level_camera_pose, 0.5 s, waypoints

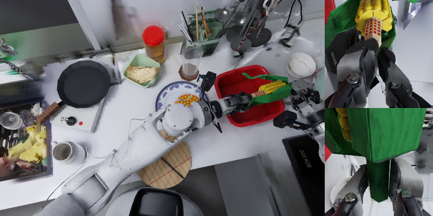R 439 661 310, -39 8 92, 13 -98 14, 24. L 270 630 247, 93 13 33, 12 -99 5, 0. Camera 841, 0 95 33, 100 0 0
R610665327461508592513402514024 L567658312593513533512401505000

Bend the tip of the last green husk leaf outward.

R610665327461508592513402514000 L574653304594512532511401505000
